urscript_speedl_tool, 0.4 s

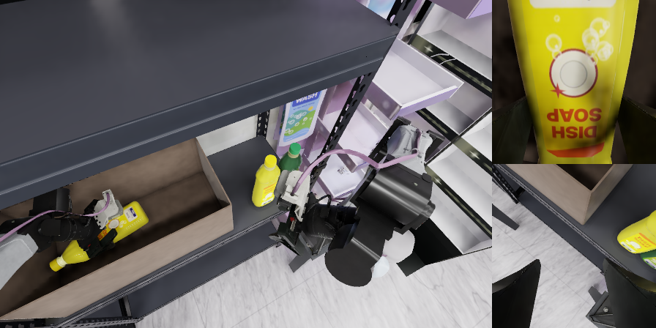R 68 480 167, -79 52 33, 37 -2 93, 64. L -432 722 211, 33 88 34, 63 7 -78, 79. Camera 800, 0 84 55, 100 0 0

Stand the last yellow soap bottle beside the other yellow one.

speedl(in_tool([0.000, 0.000, 0.000, 0.00, 0.00, 0.00]), a=5) # right
rq_move(66) # right
speedl(in_tool([0.063, 0.013, -0.040, 0.09, -0.01, 0.12]), a=5) # left
rq_move(142) # left
